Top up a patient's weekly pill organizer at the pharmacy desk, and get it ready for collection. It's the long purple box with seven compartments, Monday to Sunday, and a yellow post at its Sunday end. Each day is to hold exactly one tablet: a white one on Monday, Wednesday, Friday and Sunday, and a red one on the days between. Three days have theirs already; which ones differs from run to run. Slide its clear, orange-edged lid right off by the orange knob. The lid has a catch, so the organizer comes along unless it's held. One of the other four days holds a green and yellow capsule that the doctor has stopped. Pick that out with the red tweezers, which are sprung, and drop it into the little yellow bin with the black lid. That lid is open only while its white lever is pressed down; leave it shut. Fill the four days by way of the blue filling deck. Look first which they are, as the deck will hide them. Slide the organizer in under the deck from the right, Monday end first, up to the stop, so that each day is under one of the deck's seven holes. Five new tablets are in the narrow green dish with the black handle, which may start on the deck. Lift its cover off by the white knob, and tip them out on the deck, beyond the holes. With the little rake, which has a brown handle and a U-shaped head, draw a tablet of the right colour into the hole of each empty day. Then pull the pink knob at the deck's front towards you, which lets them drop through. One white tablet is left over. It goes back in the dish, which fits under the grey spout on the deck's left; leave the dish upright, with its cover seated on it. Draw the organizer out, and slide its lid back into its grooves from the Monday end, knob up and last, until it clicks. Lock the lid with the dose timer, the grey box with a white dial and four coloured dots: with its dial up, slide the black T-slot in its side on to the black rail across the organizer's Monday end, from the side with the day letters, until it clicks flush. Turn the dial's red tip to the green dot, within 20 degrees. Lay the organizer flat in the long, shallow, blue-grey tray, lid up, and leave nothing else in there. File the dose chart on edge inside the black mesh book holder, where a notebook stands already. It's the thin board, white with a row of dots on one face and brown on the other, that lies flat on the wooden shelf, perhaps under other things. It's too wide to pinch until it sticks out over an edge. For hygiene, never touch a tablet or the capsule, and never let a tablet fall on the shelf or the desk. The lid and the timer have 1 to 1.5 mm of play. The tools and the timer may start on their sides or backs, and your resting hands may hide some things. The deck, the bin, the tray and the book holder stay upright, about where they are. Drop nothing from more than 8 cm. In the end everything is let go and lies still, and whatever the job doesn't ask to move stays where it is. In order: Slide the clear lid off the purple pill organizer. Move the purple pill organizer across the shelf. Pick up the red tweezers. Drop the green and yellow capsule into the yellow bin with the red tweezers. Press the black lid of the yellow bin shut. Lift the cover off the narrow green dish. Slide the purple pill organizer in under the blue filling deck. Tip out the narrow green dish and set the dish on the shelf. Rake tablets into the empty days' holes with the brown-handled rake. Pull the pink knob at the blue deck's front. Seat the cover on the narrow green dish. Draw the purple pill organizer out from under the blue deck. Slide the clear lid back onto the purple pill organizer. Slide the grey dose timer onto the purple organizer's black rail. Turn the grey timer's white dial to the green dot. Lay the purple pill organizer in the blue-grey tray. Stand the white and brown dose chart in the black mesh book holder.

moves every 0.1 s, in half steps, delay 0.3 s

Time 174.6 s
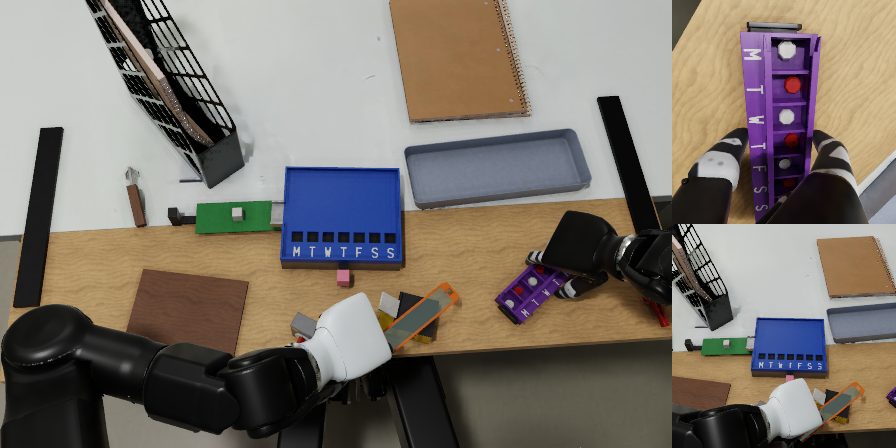C565 R577720332489599511433485573051e620627286 L510701293519598494577489562012e428667287

L551518488e556558472
L545520489e548560466
L540520488
L533516491
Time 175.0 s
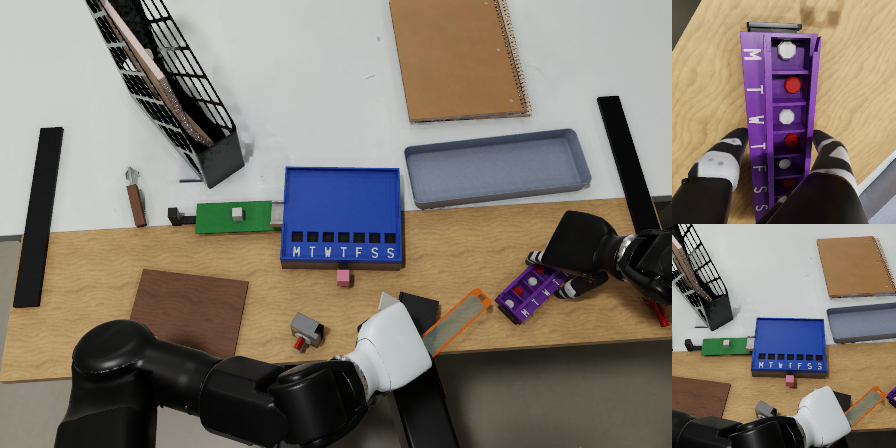C565 R577720332489599511433485573051e620627286 L521704292520598495575488565012e442677285

L526510497500500498493e531538471
L518512496e525542464
L513516491
L509518494
